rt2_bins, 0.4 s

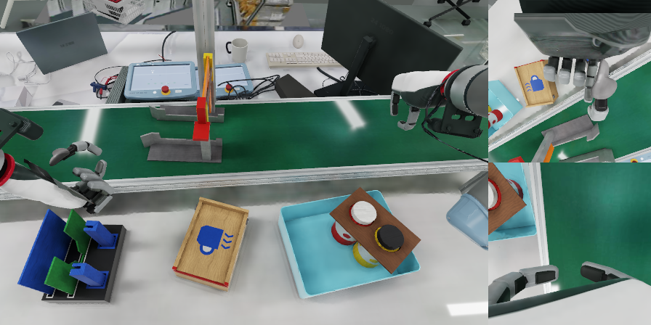R 654 -418 322, 1 1 -100, 100 3 1, 23, tips -26 100 206, -24 141 209, -33 93 138, -54 91 136, -77 93 132. L 534 277 321, 86 -42 -29, -30 4 -95, 16, tips 4 112 194, 7 146 196, 21 107 130, 41 110 127, 63 116 119. Camera 182 11 825, 56 -6 -83, -4 -100 5

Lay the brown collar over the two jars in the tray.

1 128 128 128 128 128 128 188 128 128 128 128 128 128 128 128 128 128 128 128 128 128 128 128 128 128 128 128 128 200 128 128 128 128 128 128 128 128 128 128 128 128 128 128 128
